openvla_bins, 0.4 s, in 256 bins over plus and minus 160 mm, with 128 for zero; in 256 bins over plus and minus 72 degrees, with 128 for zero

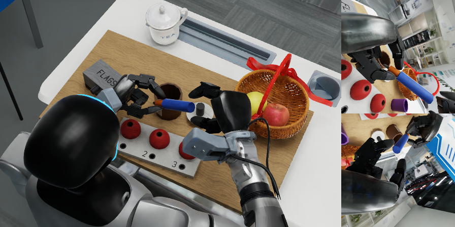R 51 -15 1166, -56 -8 83, -11 -98 -17, 37, tips 11 62 136, 7 106 128, -39 46 65. L -22 -24 1258, 95 31 7, -30 94 -17, 15, tips 1 -72 122, 5 -99 123, -41 -44 58. Camera 1216, 0 -56 -83

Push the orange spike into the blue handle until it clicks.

128 128 128 128 128 128 118 128 128 128 128 128 128 128 128 128 128 128 128 128 128 128 0 128 128 128 128 128 128 128 128 128
